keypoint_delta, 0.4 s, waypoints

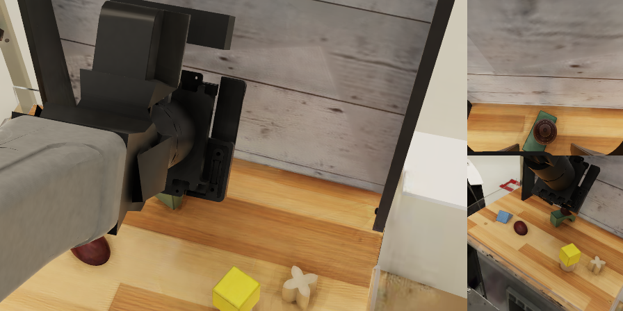R -50 544 399, 17 69 70, 97 0 -24, 63. Camera 607, 0 80 60, 100 0 0

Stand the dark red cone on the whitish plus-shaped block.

R502508514508495503495495505
